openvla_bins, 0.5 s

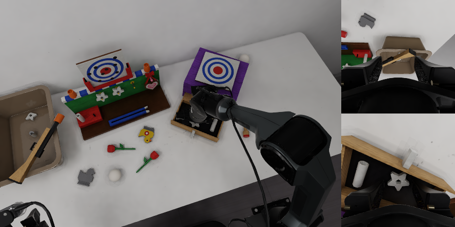R 90 22 799, 0 26 97, -100 6 -2, 54. L -343 248 501, -30 -20 93, -89 41 -20, 55. Camera 767, 0 -39 -92

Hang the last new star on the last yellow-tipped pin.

129 128 129 128 129 128 90 128 128 128 128 128 128 143
